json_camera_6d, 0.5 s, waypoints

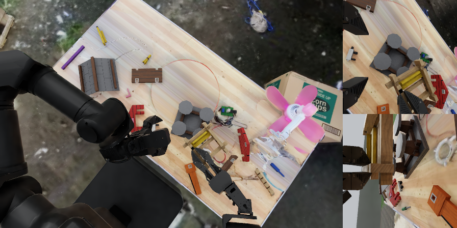R 98 153 817, -57 -67 48, -78 62 -5, 12. L -34 69 779, 38 -15 91, 24 97 6, 84. Camera 985, 0 -18 -98
{"right": {"position": [0.098, 0.153, 0.817], "rotation": [0.265, 0.401, 0.877, -0.779, 0.625, -0.050], "gripper": 0.012}, "left": {"position": [-0.034, 0.069, 0.779], "rotation": [0.894, -0.194, -0.403, 0.238, 0.969, 0.061], "gripper": 0.084}}

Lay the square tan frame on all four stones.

{"right": {"position": [0.090, 0.089, 0.827], "rotation": [0.442, 0.374, 0.816, -0.481, 0.866, -0.136], "gripper": 0.000}, "left": {"position": [-0.034, 0.069, 0.779], "rotation": [0.895, -0.195, -0.402, 0.238, 0.969, 0.061], "gripper": 0.085}}
